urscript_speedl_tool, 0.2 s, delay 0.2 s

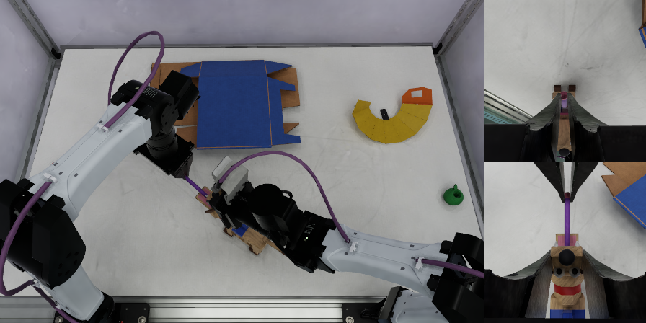R -65 725 259, -77 32 56, 59 1 81, 32. L -141 733 315, -8 100 6, 59 0 81, 8. Camera 869, -1 91 42, 100 1 0

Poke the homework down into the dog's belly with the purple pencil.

speedl(in_tool([0.000, 0.000, 0.000, 0.00, 0.00, 0.00]), a=5) # right
rq_move(180) # right
speedl(in_tool([-0.066, -0.004, 0.015, 0.00, 0.00, 0.00]), a=5) # left
rq_move(255) # left
